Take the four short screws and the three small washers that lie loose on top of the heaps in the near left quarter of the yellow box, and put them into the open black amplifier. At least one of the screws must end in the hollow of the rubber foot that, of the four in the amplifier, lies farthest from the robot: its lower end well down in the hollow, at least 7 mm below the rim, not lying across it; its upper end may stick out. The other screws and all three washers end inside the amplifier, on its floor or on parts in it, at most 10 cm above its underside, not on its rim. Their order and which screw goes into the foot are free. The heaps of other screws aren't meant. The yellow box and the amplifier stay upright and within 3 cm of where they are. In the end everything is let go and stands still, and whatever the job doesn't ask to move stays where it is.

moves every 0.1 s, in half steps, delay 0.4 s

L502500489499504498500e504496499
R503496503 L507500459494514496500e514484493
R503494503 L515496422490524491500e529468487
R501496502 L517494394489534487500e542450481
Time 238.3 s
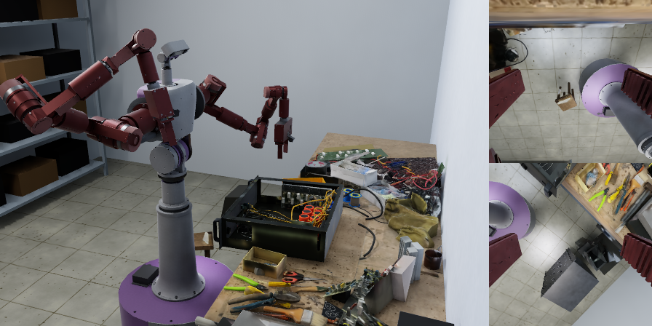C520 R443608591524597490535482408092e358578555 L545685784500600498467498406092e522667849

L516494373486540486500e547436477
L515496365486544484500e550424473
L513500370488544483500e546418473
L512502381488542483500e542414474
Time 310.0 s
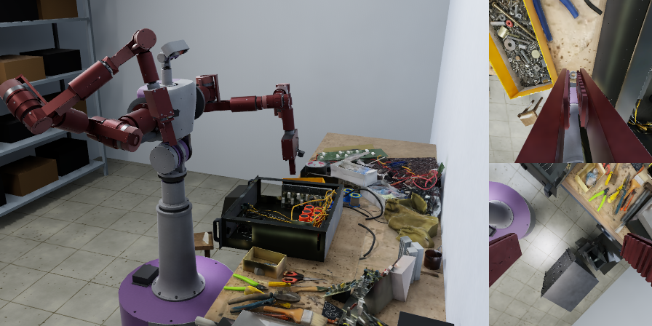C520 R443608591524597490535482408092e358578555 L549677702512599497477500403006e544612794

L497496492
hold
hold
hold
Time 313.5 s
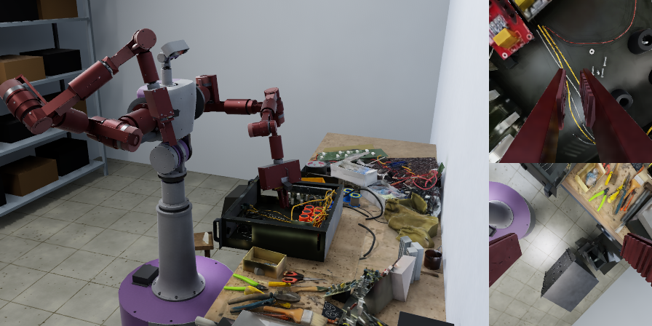C520 R443608591524597490535482408092e358578555 L538691656514597480415501447012e531610762

L523436581508514505500
L525436582508512505500
L520446567510512505500
L515458554510514505500
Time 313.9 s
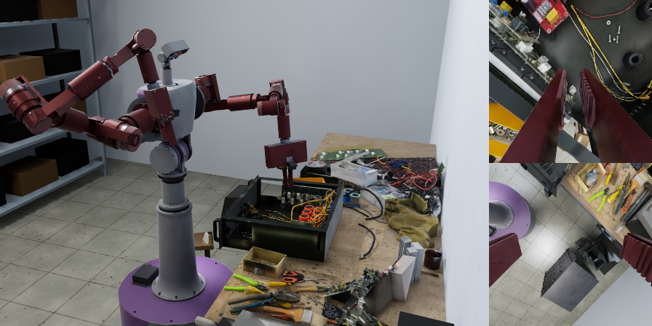C520 R443608591524597490535482408092e358578555 L542678671509598485410502456012e537603773

L508478529505508502500
L502494506
hold
hold
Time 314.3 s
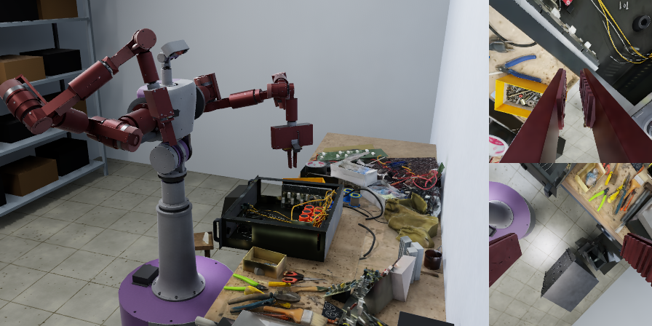C520 R443608591524597490535482408092e358578555 L547664689503600493406501467012e540597784

L510518516500504500500e508514516
L535564555502514499500e523552551
L554616602504526501500e531592593
L553650636507532502500e526616620
L539658650508532504500e512618627
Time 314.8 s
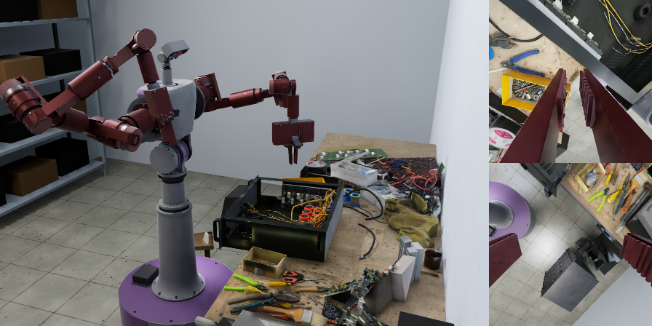C520 R443608591524597490535482408092e358578555 L548662692502600494405501470012e541598788

L518636634508528504500e498598613
L505588590505516502500e492562573
L498534537503506501500e496524529
L500506506
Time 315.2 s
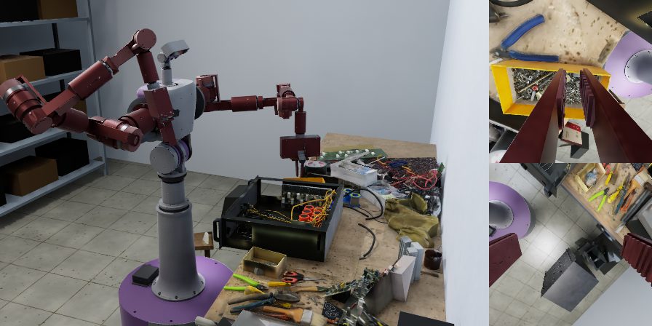C520 R443608591524597490535482408092e358578555 L558687714502600497400501491012e546615805

hold
hold
hold
L500502500500502500500
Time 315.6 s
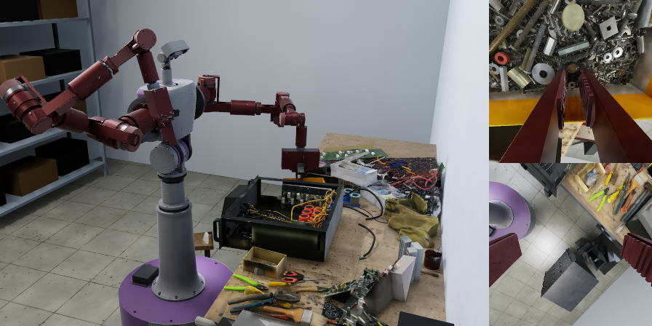C520 R443608591524597490535482408092e358578555 L559703730500600501400500501012e545627819

L501504502500504500500
L501504504500506500500
hold
L500504500
L500506500
L500506500
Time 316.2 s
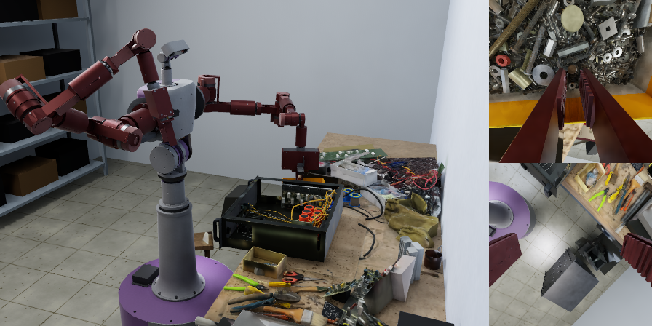C520 R443608591524597490535482408092e358578555 L559703730500600501400500504012e545627819

hold
L500502500
L500504500
L500506500
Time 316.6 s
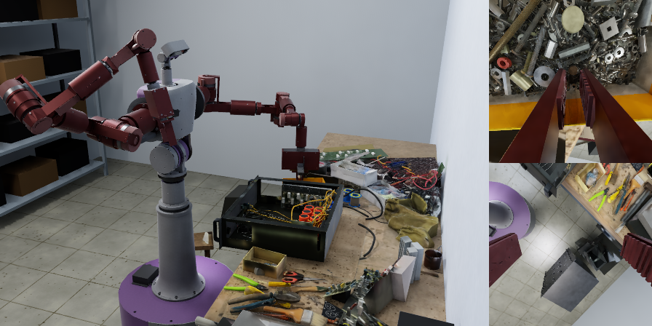C520 R443608591524597490535482408092e358578555 L560703730500600500400500505012e545627819

L498506501
L500506500
L500506500
L500500500
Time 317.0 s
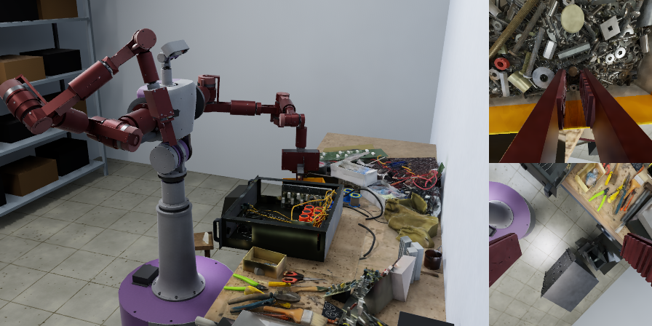C520 R443608591524597490535482408092e358578555 L560704730500600500400500505012e545628819

hold
hold
hold
L499500503
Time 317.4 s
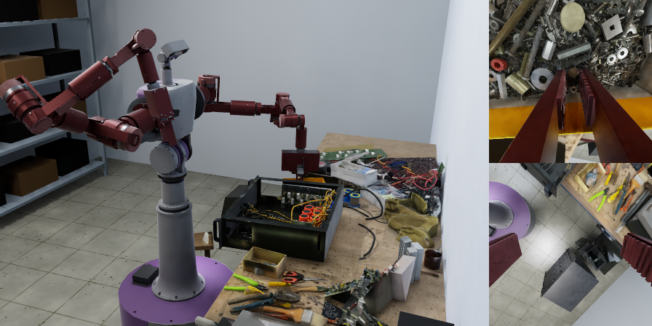C520 R443608591524597490535482408092e358578555 L560705730500600500400500505012e545628819

hold
L501500504
L501498504
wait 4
L499500503
L499500504
L501500502500500500495
L501500502500500500495
L501500502500500500495
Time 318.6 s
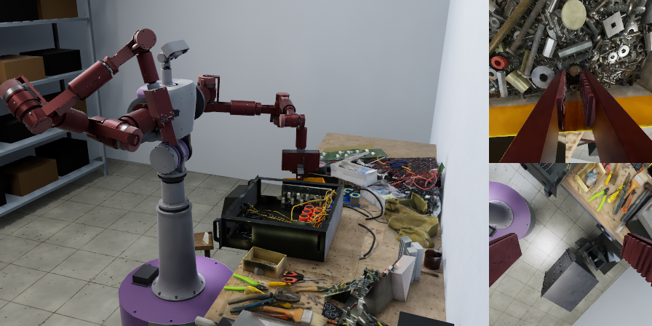C520 R443608591524597490535482408092e358578555 L560705730500600500400500505012e545628820

L500500500500500500495
L498500501500500500495
L500500500500500500506
hold
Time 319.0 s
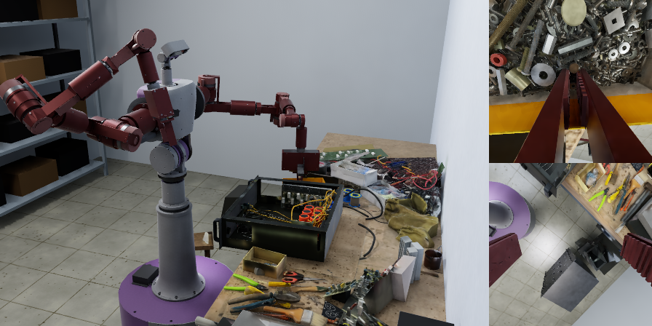C520 R443608591524597490535482408092e358578555 L560705731500600500400500505006e545628820

L499490496
L498482494
L495464481496500499500
L490448467494498500500
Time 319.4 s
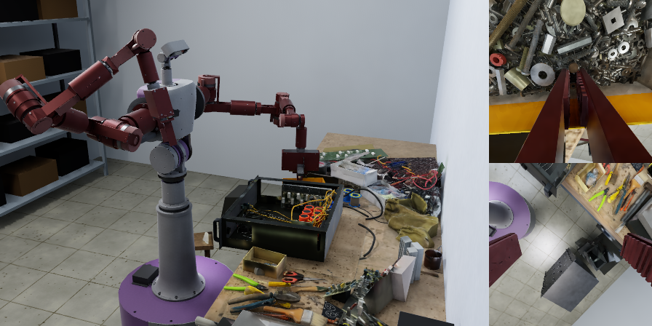C520 R443608591524597490535482408092e358578555 L560705731500600500400500505006e545628820

L483436447494498500500
L477430430492500501500
L474430422492500501500
L471434421491498499500
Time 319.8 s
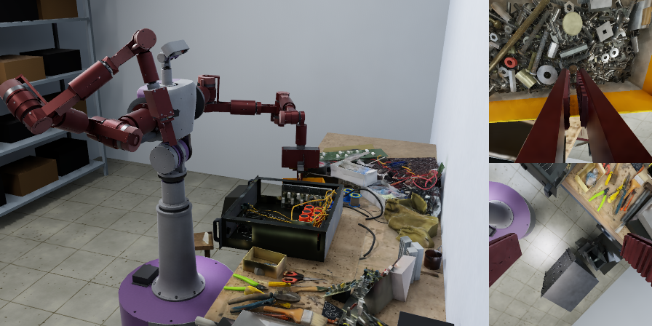C520 R443608591524597490535482408092e358578555 L559699729500600499400500505006e545626818

L468436418491498499500
L468438416494500500500
L467440414494500500500
L467442414492498501500
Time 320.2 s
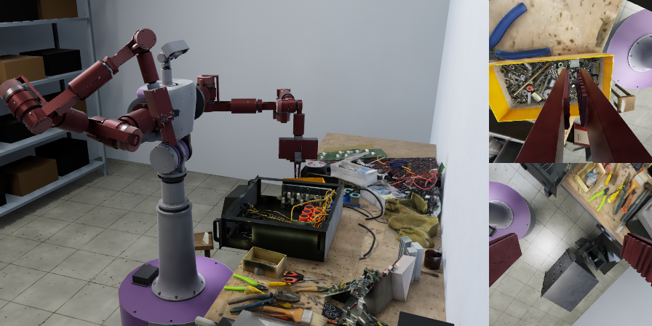C520 R443608591524597490535482408092e358578555 L554685714500600493400500504006e546619809

L472452427492498501500
L477462442493500498500
L489480470
L497496492
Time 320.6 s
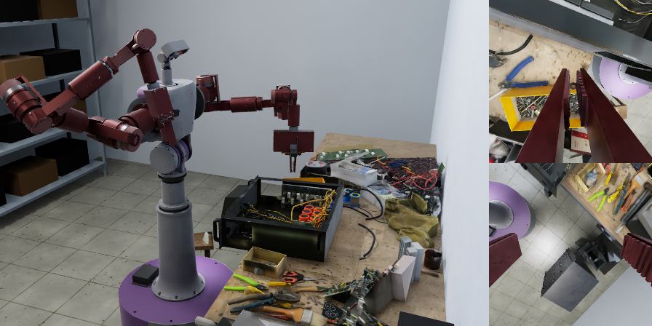C520 R443608591524597490535482408092e358578555 L548672696500599487400500502006e545613795

L499500498
hold
hold
L498512490498498501500e499504496
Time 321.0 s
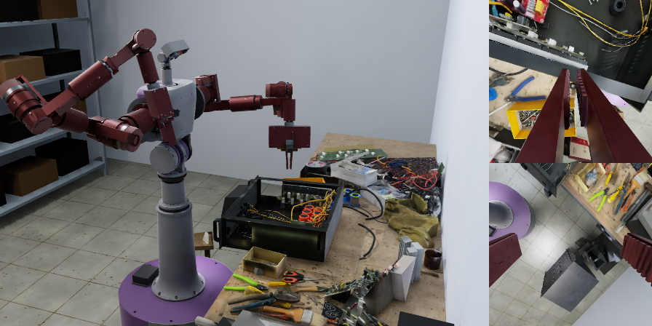C520 R443608591524597490535482408092e358578555 L543665686501599483400501502006e543609787

L494542460492498501500e496514484
L488576426487498500500e491526469
L480604403484496502500e486536454
L472618393481496500500e482540449
L465616398480500499500e480542450
L462602412481502500500e480540456
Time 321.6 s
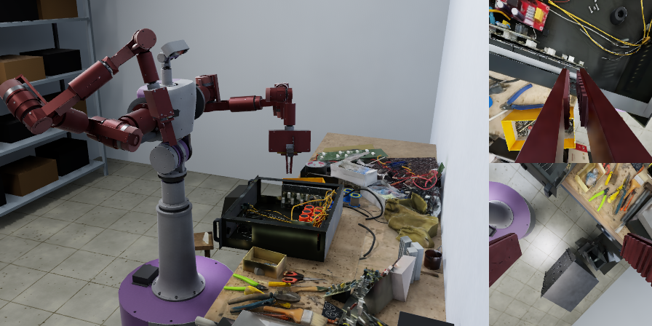C520 R443608591524597490535482408092e358578555 L543671680500598479400501501006e542611785

L465580434485502501500e483532466
L477548459491502499500e487518477
L491518486e495506491
L497504499
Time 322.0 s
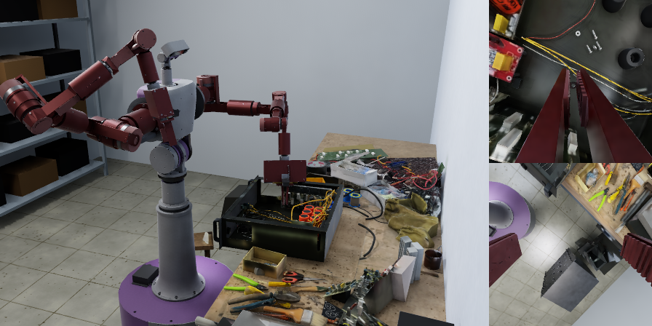C520 R443608591524597490535482408092e358578555 L537695658501594465400500499006e539618776

hold
hold
hold
L499504498
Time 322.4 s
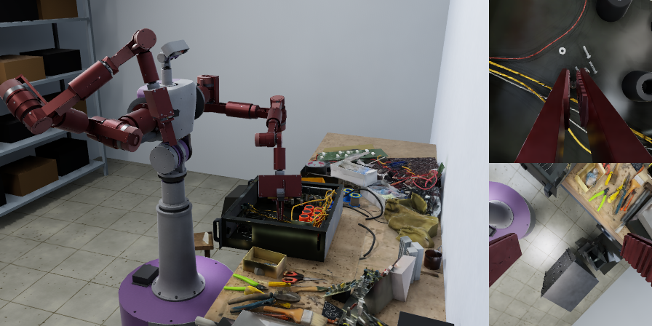C520 R443608591524597490535482408092e358578555 L533704651501592460400501500006e537622771

L499508498
L500504500500500500514
L500500500500500500508
hold
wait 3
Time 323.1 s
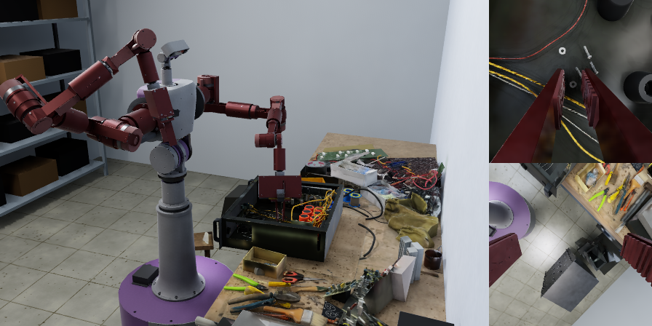C520 R443608591524597490535482408092e358578555 L533705650501591460400501500015e537623771

hold
L502490506
L504478511
L509452531504500501500
L515430548509500501500
L521422558508498499500
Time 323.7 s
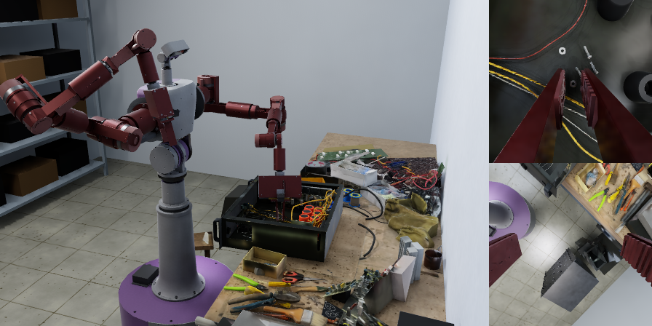C520 R443608591524597490535482408092e358578555 L533705650501591460400501500014e537622772

L521422565508500499500
L523424568508500499500
L525424570508498499500
L524426572509500501500
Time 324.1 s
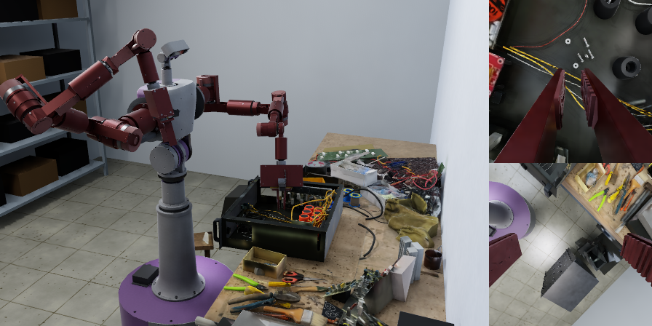C520 R443608591524597490535482408092e358578555 L535694658500593463400500500014e539616777

L526426571509500501500
L522438560508500499500
L516450550508500499500
L508474527
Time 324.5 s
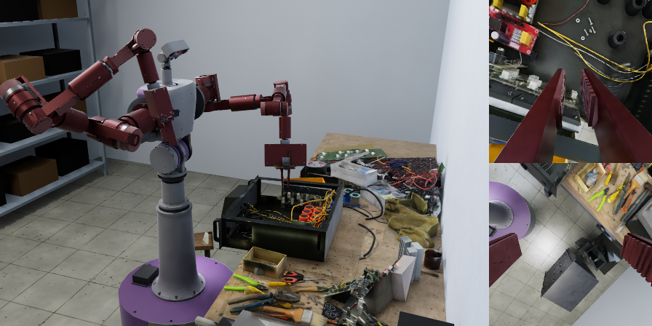C520 R443608591524597490535482408092e358578555 L540678673501595470400500499014e542606786

L502494506
hold
hold
hold
